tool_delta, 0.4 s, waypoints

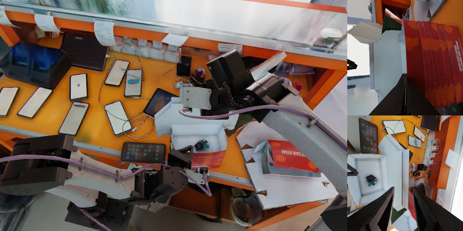R 87 512 396, -32 77 55, 2 -58 82, 37. L 53 651 307, 50 25 83, -6 96 -26, 0. Camera 812, 0 83 56, 100 0 0

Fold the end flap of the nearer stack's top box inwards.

R500500500500500500499 L499505499499500501500
